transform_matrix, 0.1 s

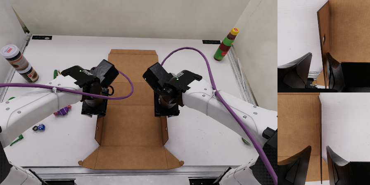R 262 -122 91, 29 -7 -95, -1 -100 7, 31. L 264 142 87, 24 9 -97, -5 -99 -11, 32. Camera -1 5 702, 51 -4 -86, -2 -100 4
right matrix: 0.956 -0.008 0.295 0.262 0.012 -0.998 -0.067 -0.122 0.295 0.068 -0.953 0.091; gripper: 0.031
left matrix: 0.969 -0.052 0.242 0.264 -0.077 -0.993 0.092 0.142 0.236 -0.108 -0.966 0.087; gripper: 0.032

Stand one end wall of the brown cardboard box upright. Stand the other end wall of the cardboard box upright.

right matrix: 0.958 -0.007 0.286 0.262 0.015 -0.997 -0.077 -0.122 0.286 0.079 -0.955 0.093; gripper: 0.032
left matrix: 0.967 -0.009 0.256 0.269 -0.017 -0.999 0.028 0.129 0.256 -0.032 -0.966 0.091
